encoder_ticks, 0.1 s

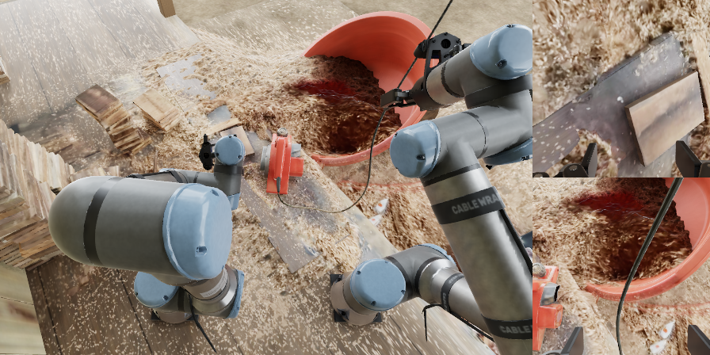R joints -71 -53 -111 -76 81 16, 375 -328 417, 52 0 -86, 0 -100 0, 88. L joints -96 -90 -143 -5 96 260, 451 119 87, 53 6 -85, 84 7 53, 70. Camera -150 14 926, 52 -1 -85, 1 -100 1
1238,1450,781,1178,2966,2232,88,956,1019,425,1987,3142,5011,70

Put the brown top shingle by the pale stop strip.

1238,1450,781,1178,2966,2232,88,960,1063,429,1938,3138,5014,70
